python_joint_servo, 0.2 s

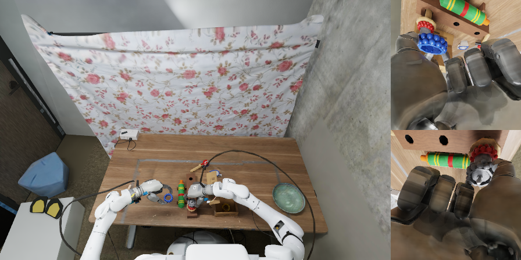R joints -26 -40 -47 -120 -35 16 49, 389 72 150, -2 4 -100, -63 -77 -2, 45, tips -61 -136 235, -60 -193 236, -29 -144 135, -8 -146 131, 11 -151 124. L joints 78 56 -18 -109 1 -35 -41, 386 214 212, -15 -45 -88, 94 -34 2, 48, tips -72 138 224, -74 199 225, -32 151 125, -12 153 123, 9 160 116. Camera -103 62 1332, 67 0 -75, 0 -100 0
right.servo_j([-0.449, -0.705, -0.824, -2.093, -0.619, 0.277, 0.859])
right.gripper.move(0.045)
right.move_thumb(-0.061, -0.136, 0.235)
right.move_index(-0.060, -0.193, 0.236)
right.move_middle(-0.029, -0.144, 0.135)
right.move_ring(-0.008, -0.146, 0.131)
right.move_little(0.011, -0.151, 0.124)
left.servo_j([1.366, 0.985, -0.320, -1.895, 0.011, -0.617, -0.711])
left.gripper.move(0.048)
left.move_thumb(-0.072, 0.138, 0.224)
left.move_index(-0.074, 0.199, 0.225)
left.move_middle(-0.032, 0.151, 0.125)
left.move_ring(-0.012, 0.153, 0.123)
left.move_little(0.009, 0.160, 0.116)

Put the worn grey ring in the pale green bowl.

right.servo_j([-0.427, -0.702, -0.806, -2.124, -0.580, 0.255, 0.901])
right.gripper.move(0.000)
left.gripper.move(0.001)
